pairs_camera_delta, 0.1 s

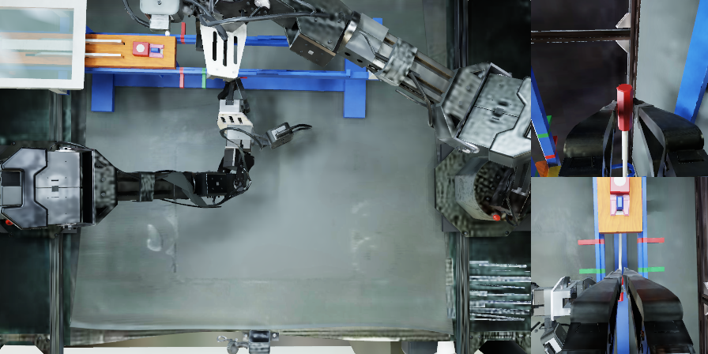R -102 -209 617, -50 0 87, 4 -100 2, 0. L -59 -199 765, 7 -98 19, 4 19 98, 13. Camera 839, 0 -2 -100

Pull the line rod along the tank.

R: position x=+0 y=+0 z=+0 | L: position x=-1 y=+0 z=+5 rotation rx=+0.0 ry=-0.4 rz=+0.0 grip=-13
